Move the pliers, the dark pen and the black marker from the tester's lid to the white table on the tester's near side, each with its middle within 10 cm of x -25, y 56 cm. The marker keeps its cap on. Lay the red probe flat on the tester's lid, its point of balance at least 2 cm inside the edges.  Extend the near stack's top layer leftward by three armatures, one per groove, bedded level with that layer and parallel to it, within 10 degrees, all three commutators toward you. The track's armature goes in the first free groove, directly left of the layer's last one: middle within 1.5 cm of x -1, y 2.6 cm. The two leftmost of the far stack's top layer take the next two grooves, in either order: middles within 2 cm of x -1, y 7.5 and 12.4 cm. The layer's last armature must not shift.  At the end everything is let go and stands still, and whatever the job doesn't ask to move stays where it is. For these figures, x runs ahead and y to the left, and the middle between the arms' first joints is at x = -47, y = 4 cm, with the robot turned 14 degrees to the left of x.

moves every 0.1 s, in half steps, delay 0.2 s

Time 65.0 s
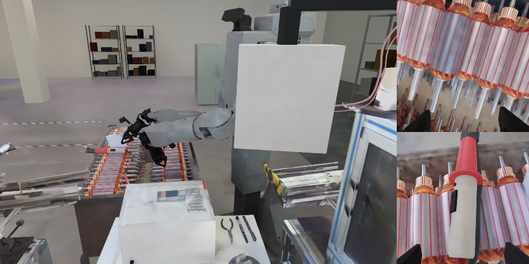C520 R387648614428569497498502600067e527629650 L451665576525587543540531414054e525587499

L480476453502482473500
L465470435501476469500
L456464428501476471500
L454464433504474473500
L459468438504474473500
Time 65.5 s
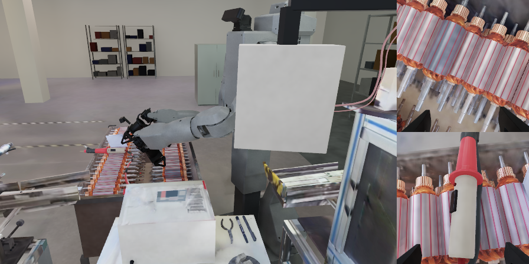C520 R387648614428569497498502600067e527629650 L448661567538578549557522421054e523585500

L460474444504470475500
L458480444502468477500
L456484442501466482500
L454486445501464484500e482478503
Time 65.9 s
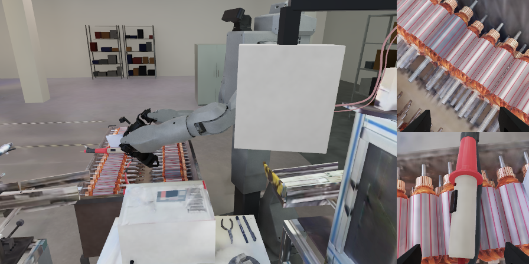C520 R387648614428569497498502600067e527629650 L441656555541569560575512435054e519582502

L453488449500462486500e482478503
L448486444496462487500
L445486450496460488500
L448492454496462488500
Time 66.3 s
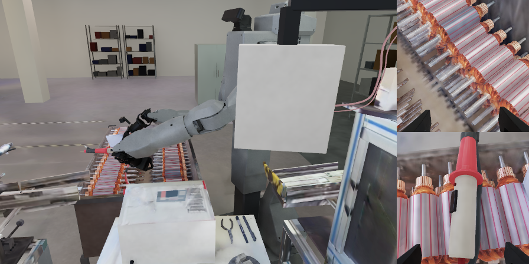C520 R387648614428569497498502600067e527629650 L433655545532565569590502456054e517580503

L450498456496462490500
L448498458496460490500
L451498460494460491500
L453498461495462493500
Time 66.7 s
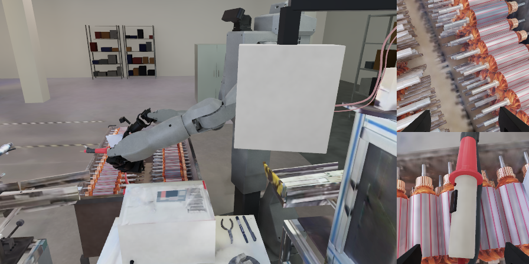C520 R387648614428569497498502600067e527629650 L424654536519565574598493481054e515579505

L456496465495462493500
L458498468495460493500
L464500467493460495500
L470500464493460495500
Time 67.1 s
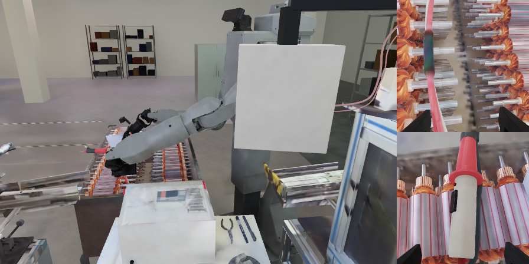C520 R387648614428569497498502600067e527629650 L415655530502567574599487509054e515579505

L475500460493460493500
L478504463493460493500
L481508469493462493500
L482506477495462493500
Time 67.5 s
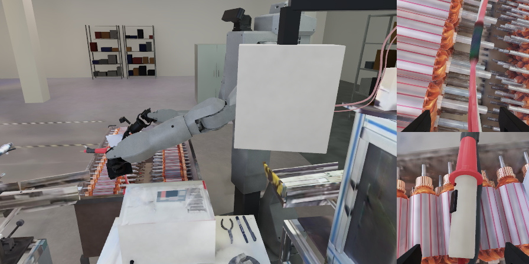C520 R387648614428569497498502600067e527629650 L409655524484572568592485537054e518578499

L484506478495462493500
L487506480493462493500
L488508478493462493500
L488508480493462493500
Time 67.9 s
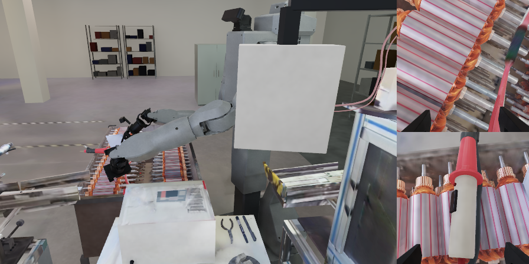C520 R387648614428569497498502600067e527629650 L404656521470576558577483561054e523580494

L491508483492462491500
L494508487492462491500
L492508489494464491500
L494510489494464491500
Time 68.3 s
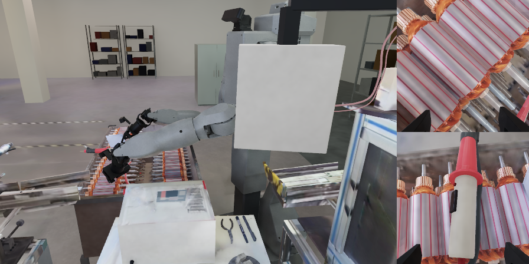C520 R387648614428569497498502600067e527629650 L401656518460580544556484581054e527582492

L492510489494462489500
L495512493496462488500
L492510503498464488500
L493512507498466488500
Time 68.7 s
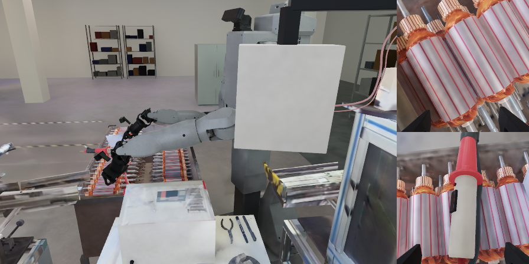C520 R387648614428569497498502600067e527629650 L399657513455585528530485594054e529586494

L493512505498466488500
L492512503498464490500
L497510507501478494500
L497514509503480491500e487500516
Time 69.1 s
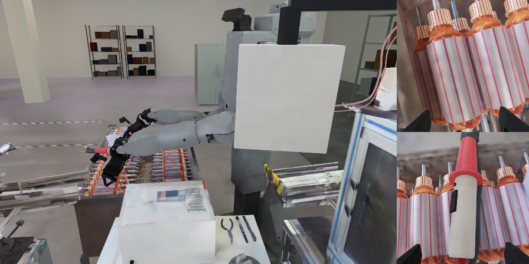C520 R387648614428569497498502600067e527629650 L396657512455588514504486599054e528591501

L495514497500470488500e479496522
L491502485497478492500
L488486498500494500500
L494492503
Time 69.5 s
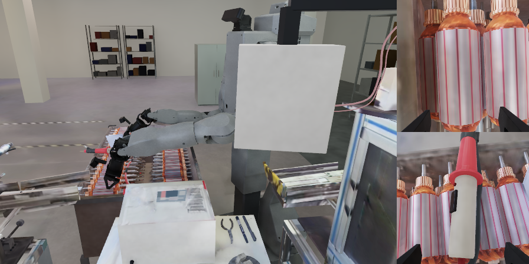C520 R387648614428569497498502600067e527629650 L396661512459591507486486598054e526593505

hold
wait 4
L494512499
L488528498500500498500
L482538499
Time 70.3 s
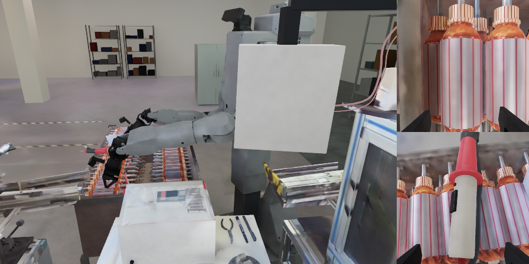C520 R387648614428569497498502600067e527629650 L395660513459591508487485598054e524592507

L480536501500498498500
L484518503e476478512
L486514502e475478510
L485512494500500500500
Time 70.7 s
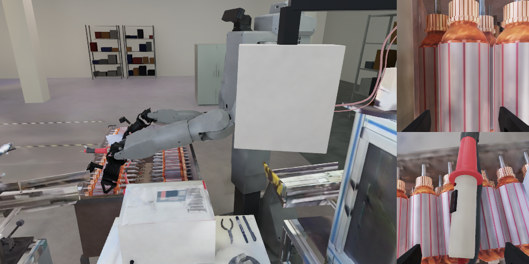C520 R387648614428569497498502600067e527629650 L393669513461592508487486598054e519590511

L484514488
L491510497
L493508505
L494512501498498498500
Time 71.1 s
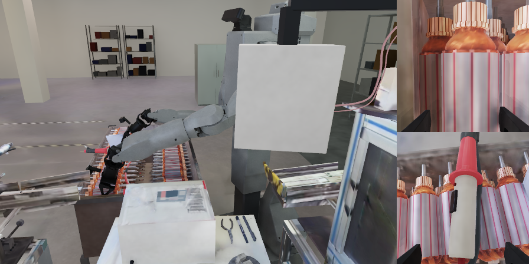C520 R387648614428569497498502600067e527629650 L391671512462592508486486598054e515587515

L494516499
L490512502
L490510502
L492508501
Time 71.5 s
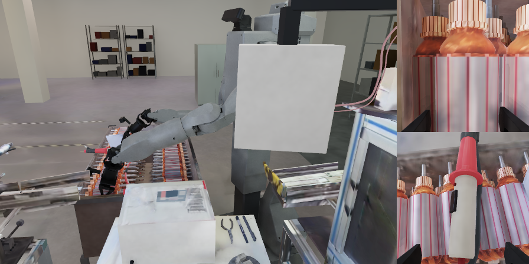C520 R387648614428569497498502600067e527629650 L390674513462592507486487598054e512586518

L494506503
L496504503
hold
hold
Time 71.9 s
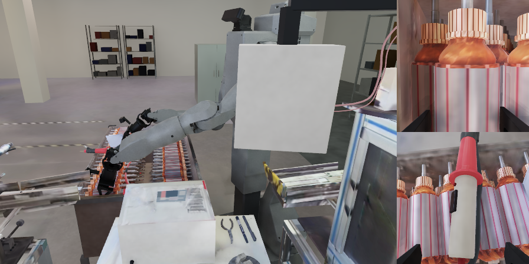C520 R387648614428569497498502600067e527629650 L389674512462592507486487598053e510585522

hold
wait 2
L500502502500500500460
L500502502500500500460
L502502500500500500460
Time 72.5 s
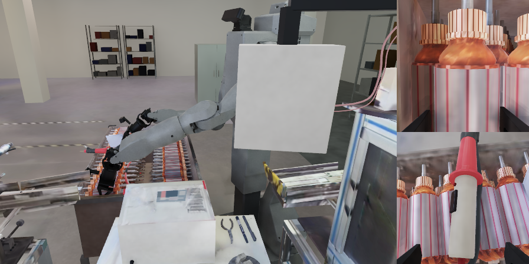C520 R387648614428569497498502600067e527629650 L389674513462592507486487598047e510584522

L502502500500500500460
L502502498500500500460
L504504497
hold
